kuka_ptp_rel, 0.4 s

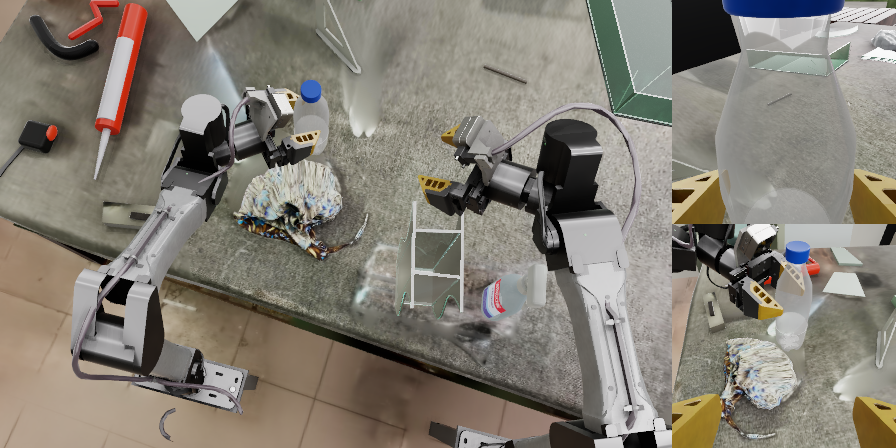R joints 21 100 107 -39 -47 -28, 388 -32 359, 27 89 -37, 96 -28 5, 67. L joints 0 94 63 17 50 13, 457 188 259, 64 -75 -16, -77 -64 -4, 59. Camera 52 34 1051, 29 7 -96, 24 -97 0

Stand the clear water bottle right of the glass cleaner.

R: GRIP(66.4)
L: PTP_REL {A1 -4.37, A2 2.60, A3 5.65, A4 -7.98, A5 4.53, A6 6.08}
L: GRIP(19.2)
